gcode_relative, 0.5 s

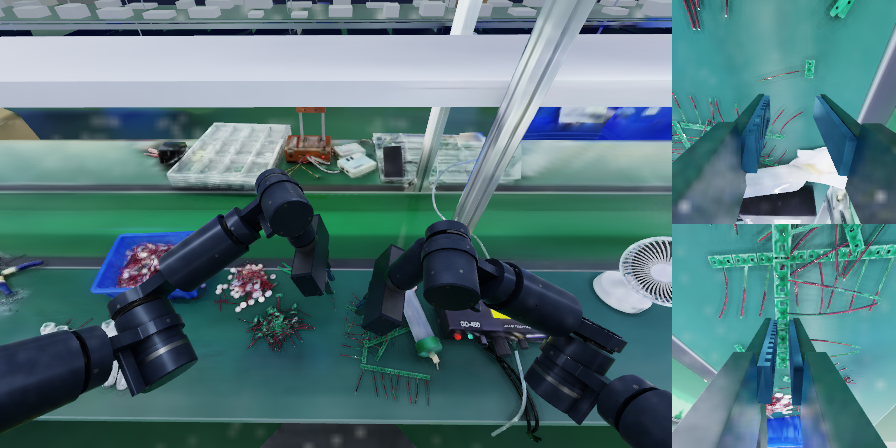R 441 -50 64, 10 36 -93, -97 25 0, 8. L 501 23 75, -2 -28 -96, 100 -4 -1, 30. Base. Head 0 46. Camera 151 2 652, 69 1 -72, 1 -100 -1

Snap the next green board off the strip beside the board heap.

T1 G91 G1 X0.0 Y0.0 Z0.0 A0.0 B0.0 C0.0 S0.0
T2 G91 G1 X-45.3 Y-21.2 Z24.4 A-1.8 B0.0 C-11.6 S30.1
